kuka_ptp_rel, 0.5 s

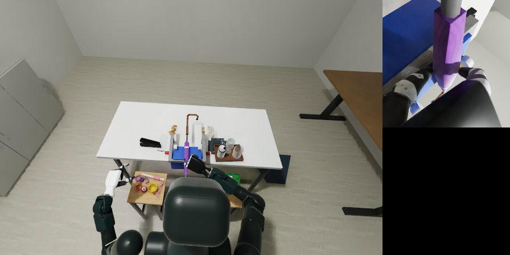R joints -48 -29 48 -6 -89 -4 -9, 461 55 177, 66 58 -49, -9 70 71, 33, tips 9 69 189, 24 122 187, 7 87 132, -14 98 127, -34 112 121. L joints 1 27 37 -24 24 -4 -30, 365 382 157, 68 -64 -35, 73 53 44, 71, tips 7 83 192, -3 155 195, 15 94 146, 37 102 140, 57 114 132. Camera -41 1 1134, 62 4 -78, 10 -99 2

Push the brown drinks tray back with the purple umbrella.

R: PTP_REL {A1 -2.90, A2 -1.86, A3 -1.34, A4 -4.03, A5 3.88, A6 -1.33, A7 4.62}
R: GRIP(9.6)
L: GRIP(74.5)
